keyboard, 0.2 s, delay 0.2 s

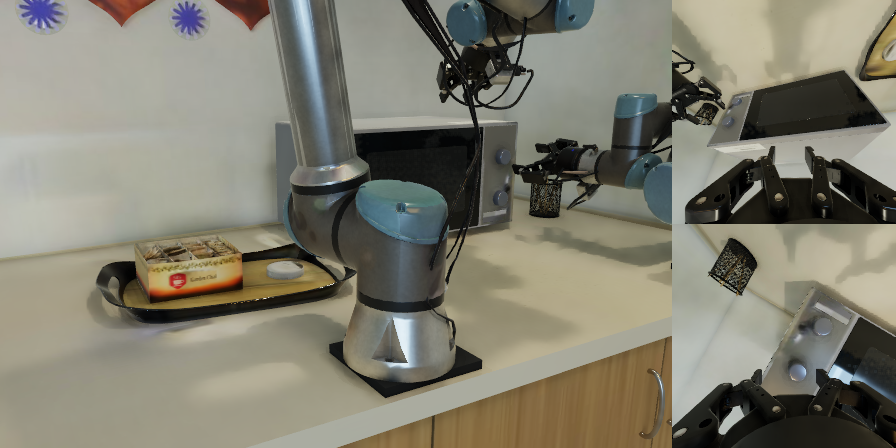R 462 177 1438, -54 1 84, -73 50 -47, 87. L 252 25 1273, -23 64 73, -95 0 -30, 51. Camera 372, 0 23 97, 100 0 0

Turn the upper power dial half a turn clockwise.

L> f1 w1 z36
